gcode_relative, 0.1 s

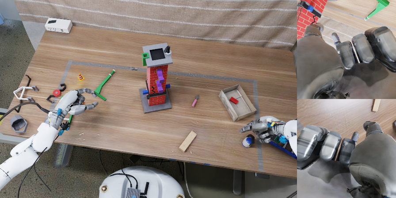R 444 -404 160, -21 70 -68, -47 54 70, 21, tips -47 -147 232, -45 -175 232, -20 -143 134, 1 -143 131, 21 -149 124. L 506 223 181, 32 -76 -57, 93 37 3, 25, tips -64 148 218, -63 181 219, -32 149 122, -11 151 120, 9 156 112. Camera 32 -62 1116, 47 6 -88, 12 -99 0

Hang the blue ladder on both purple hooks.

T1 G91 G1 X0.6 Y-12.4 Z-3.8 A-3.1 B-0.5 C1.9 S20.3
T2 G91 G1 X-0.1 Y0.0 Z-0.3 A0.0 B0.0 C0.0 S27.3
